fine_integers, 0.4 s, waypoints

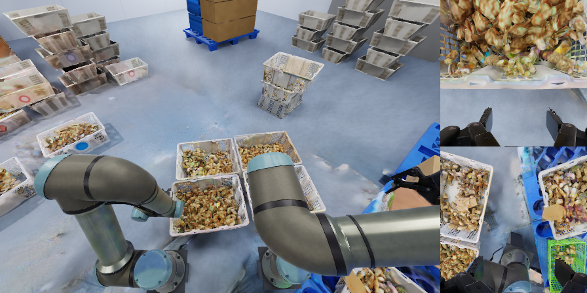R 111 -527 745, -6 19 -98, -94 -34 -1, 88. L 335 356 200, 0 0 -100, -100 -9 0, 70. Camera -41 8 1238, 63 -1 -78, -3 -100 -1
11114,-52731,74521,-24634,17324,2429,8760,33540,35580,20001,-23139,21243,-92,6985

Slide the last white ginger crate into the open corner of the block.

11123,-52714,74537,-24644,17327,2417,8748,33444,35480,18848,-23145,21243,-82,6996
